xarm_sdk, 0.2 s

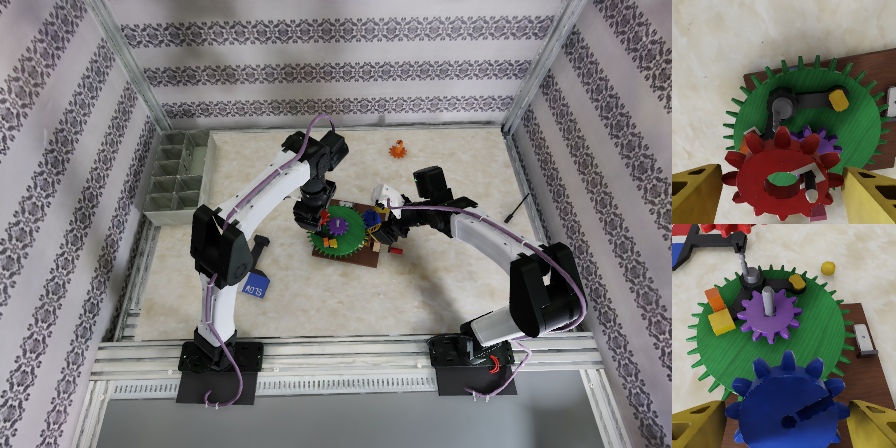R 301 -81 144, 24 76 -61, 95 -31 0, 60. L 307 64 168, 4 -3 -100, 92 -39 5, 59. Camera -177 22 957, 50 0 -87, -2 -100 -1
right.set_servo_cartesian([300.5, -80.9, 144.4, 179.9, -52.7, 72.2])
right.set_gripper_position(545)
left.set_servo_cartesian([307.3, 63.6, 167.7, 177.4, 0.7, 67.0])
left.set_gripper_position(544)

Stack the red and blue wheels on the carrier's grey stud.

right.set_servo_cartesian([298.2, -81.9, 140.2, 180.7, -52.2, 71.4])
right.set_gripper_position(433)
left.set_servo_cartesian([309.3, 65.9, 142.5, 179.7, 0.0, 69.5])
left.set_gripper_position(431)
